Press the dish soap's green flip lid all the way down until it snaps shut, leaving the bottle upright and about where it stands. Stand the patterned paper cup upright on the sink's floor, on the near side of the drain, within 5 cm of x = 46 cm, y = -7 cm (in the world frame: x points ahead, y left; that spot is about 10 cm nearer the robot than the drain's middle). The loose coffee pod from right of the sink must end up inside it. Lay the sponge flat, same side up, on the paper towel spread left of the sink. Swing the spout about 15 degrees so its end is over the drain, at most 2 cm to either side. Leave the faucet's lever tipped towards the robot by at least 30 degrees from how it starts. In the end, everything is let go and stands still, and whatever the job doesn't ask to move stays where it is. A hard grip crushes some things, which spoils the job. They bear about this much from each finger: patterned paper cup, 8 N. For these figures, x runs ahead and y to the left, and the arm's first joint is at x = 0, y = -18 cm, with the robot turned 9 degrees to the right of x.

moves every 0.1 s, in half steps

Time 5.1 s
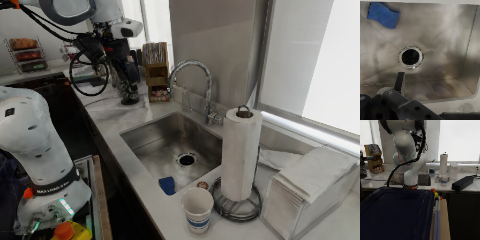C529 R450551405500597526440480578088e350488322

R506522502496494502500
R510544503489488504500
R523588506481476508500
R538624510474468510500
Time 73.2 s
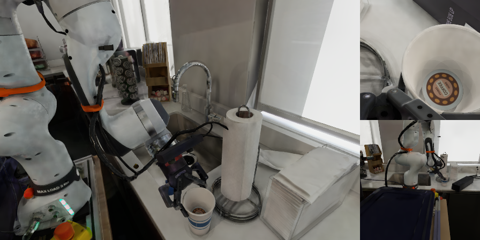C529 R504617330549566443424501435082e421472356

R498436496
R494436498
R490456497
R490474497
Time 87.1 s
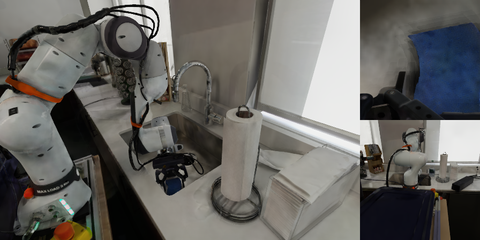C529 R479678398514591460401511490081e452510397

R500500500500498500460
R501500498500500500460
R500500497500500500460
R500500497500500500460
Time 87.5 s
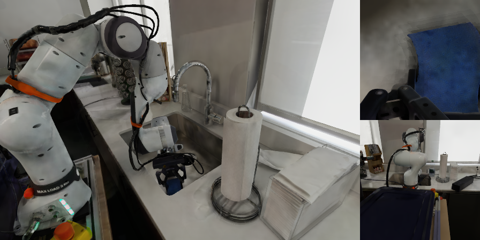C529 R479678398515591460401511490068e451510398

R500500497500500500460
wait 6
R499474502
R498448503
R492398514507508495490
R483354522514516488490
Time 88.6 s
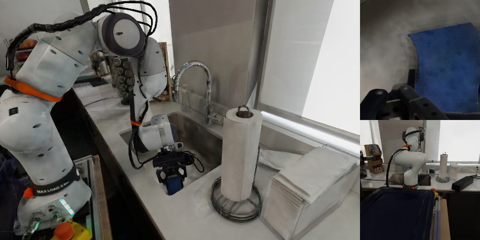C529 R480674399516591462401513491067e449506396

R464318538525534479490
R446298549535546472490
R426298561539556470490
R412304568540562473490
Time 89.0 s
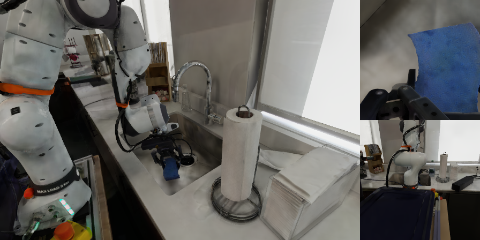C529 R477650409522594474405526516067e435487387

R400322577536566480490
R396338586533566488490
R392358593524564496490
R391376595517562501490
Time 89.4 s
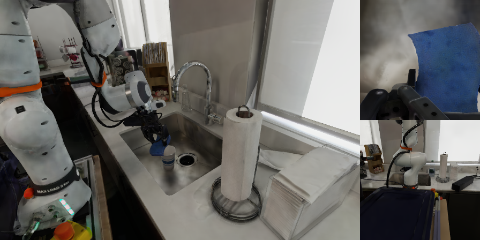C529 R463629426520597485418525552067e417474378

R392396603509560507490
R391412610507558513490
R397430623502556520490
R401442633500554523490
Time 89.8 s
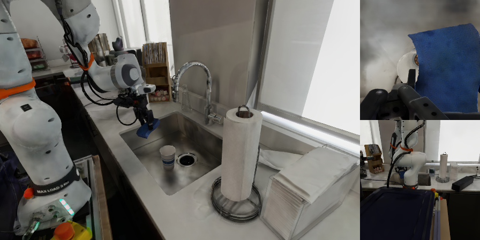C529 R448616445511599487436516575067e407471375

R404456646498550529490
R405468654497548533490
R406480663495546535490
R409488668496544537490
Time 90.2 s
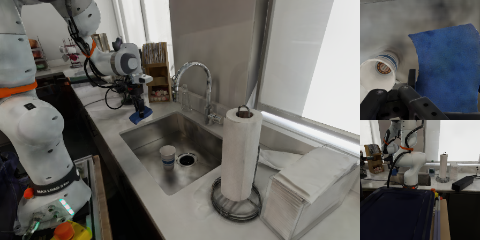C529 R436610467496599489456508589067e409474383

R410494674496542540490
R412496678495540542490
R415498680496536543490
R416498686498534542490
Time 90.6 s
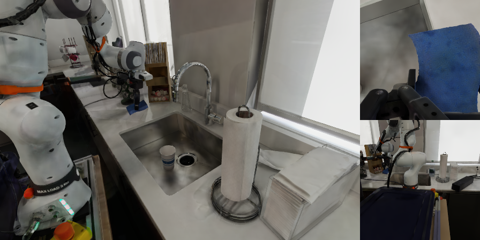C529 R425609492479597493475501597067e414482397

R419504688500532541490
R420510690502532540490
R428528670499526533490
R436540651496520527490
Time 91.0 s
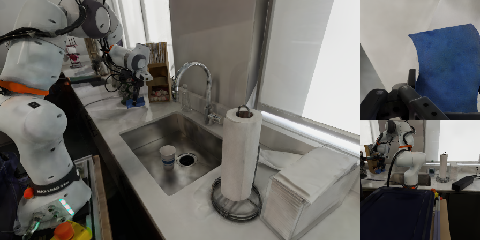C529 R417613517466594500491497600067e418496411

R447544608492510519490
R456540578490504515490
R470520548493500512490
R480500528495498509490
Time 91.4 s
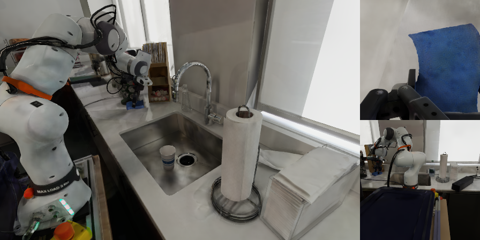C529 R413622527463593499495499600067e419508421

R485484516497498508490
R487476507497498508490
R485474503497498508490
R483476502497496508490
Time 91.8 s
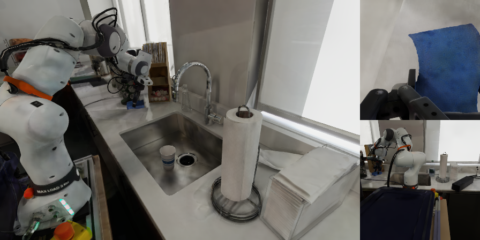C529 R413621528462593499496499600067e419509422

R484482500498498506490
R486488502498498506490
R489494501
R493498499
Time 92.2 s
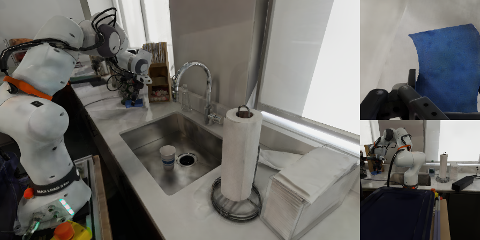C529 R411619529460592497494501600067e419510422

hold
hold
hold
hold
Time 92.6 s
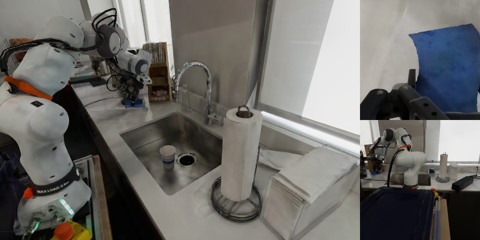C529 R411619529460591497495501600067e419510422

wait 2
R502520501
R503540502
R503562502
R506574505
R508570509
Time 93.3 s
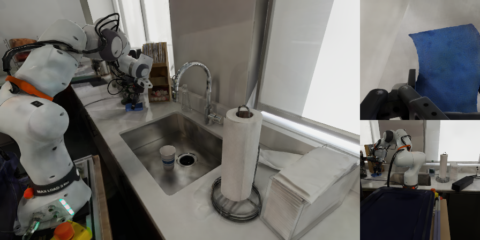C529 R410627527459591495494502600067e419513424

R508560512
R508548512505500497490
R507540513505500497490
R508526512505500497490
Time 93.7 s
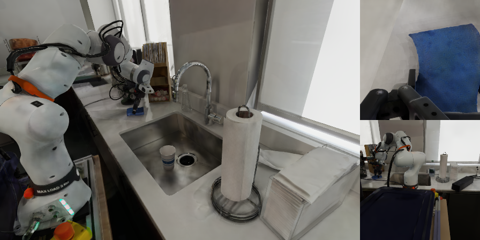C529 R411634528458591495494502600067e420518425

R507516511505500497490
R507508511505500497490
R507504511505500497490
R505504509505500497490
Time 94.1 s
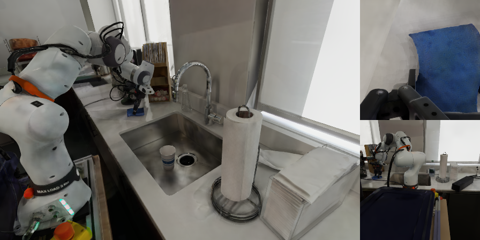C529 R411635528458591496495502600067e420519426

R507504508505500497490
R503504505
R502504501
R498504499
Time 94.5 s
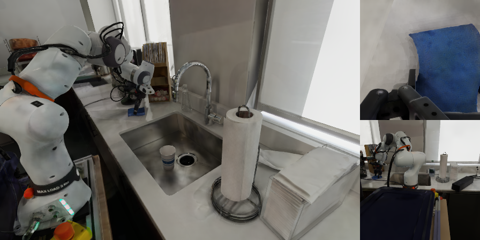C529 R412635529459591498495500600067e420519426

R498502496
R498502496
R499500494
R499500494
R499500494
R499498494
R499498494
R501498496
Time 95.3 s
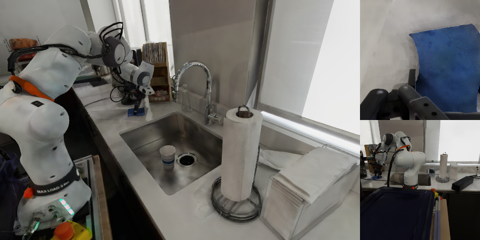C529 R411636529459591498495500600067e420519426

R501496496
R500496497498500499522
R500496497498500499522
R500496497498500499522
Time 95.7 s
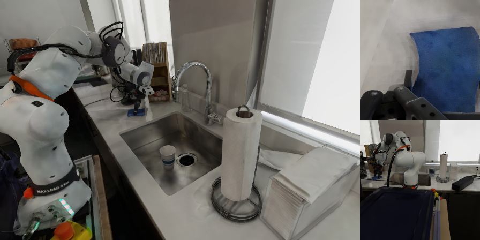C529 R411636529459591498495500600078e420519426

R501496498500500500515
R501496498500500500506
hold
hold
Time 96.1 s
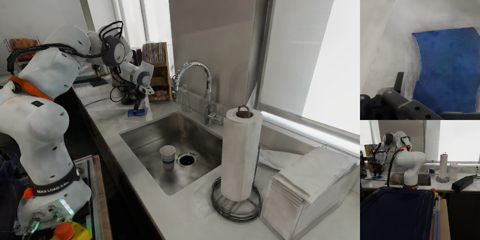C529 R411635529459591498495500600089e420518426

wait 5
R500476500
R500450500
R509404495494498488500
R518366484487498477500
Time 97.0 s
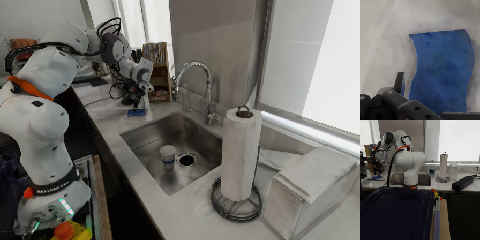C529 R412628530461592498494499600089e419514424

R542342467483496463500
R562334455481494454500
R579340443479492450500
R591350434479492450500
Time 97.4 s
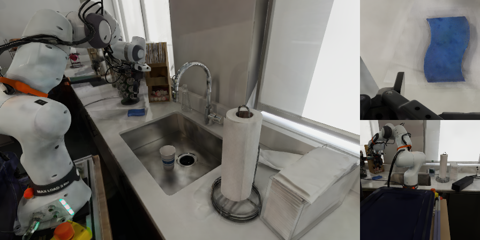C529 R421603525480598490489508599089e413502419

R598360432480494451500
R599366433481496454500
R601370435482498458500
R601368437482502458500
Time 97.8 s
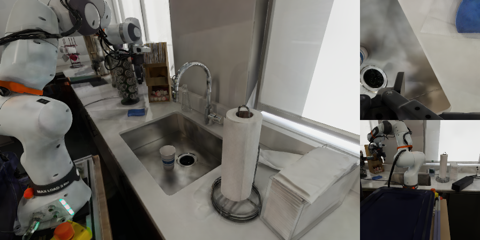C529 R435582516502598482488518598089e409493412

R594380447483504463500
R585390458485508468500
R565416473490508474500
R551440484492508478500
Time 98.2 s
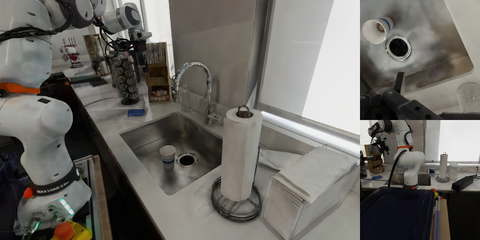C529 R447566508514596477492524597089e408488408

R532466495494506485500
R519484502494504488500
R511492506495504491500
R508494506495504491500
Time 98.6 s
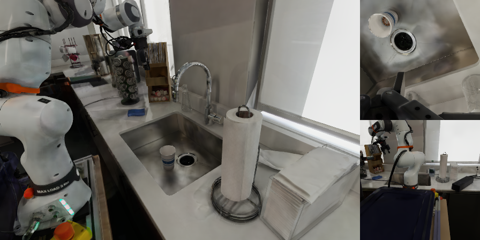C529 R449563507516596476494525597089e408488407

R508494509496504492500
R510496510497504490500
R508498512498504493500
R506500512
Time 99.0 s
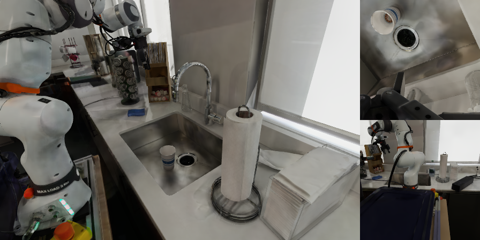C529 R450562507518595475496527596089e407488408

R504502508
R502502507
hold
hold
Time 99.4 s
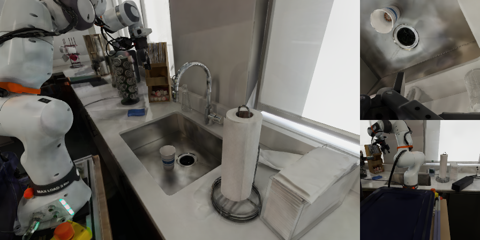C529 R450563508519595474497527596089e408490410

hold
R500498497
hold
hold
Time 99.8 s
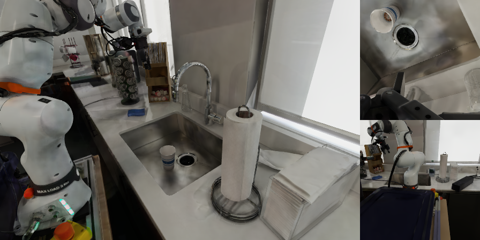C529 R450563508519595474497527596089e408490410

hold
hold
hold
hold
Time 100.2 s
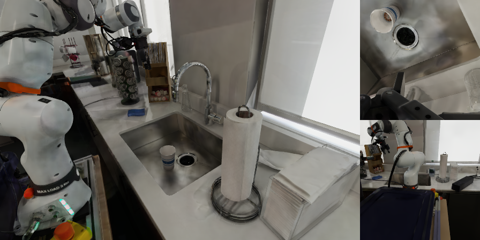C529 R450563508519595474497527596089e408490410

hold
hold
hold
hold
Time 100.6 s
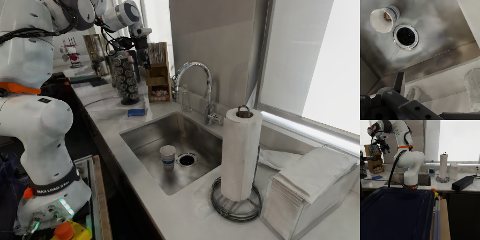C529 R450563508519595474497527596089e408490410

hold
hold
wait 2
R497500498
done
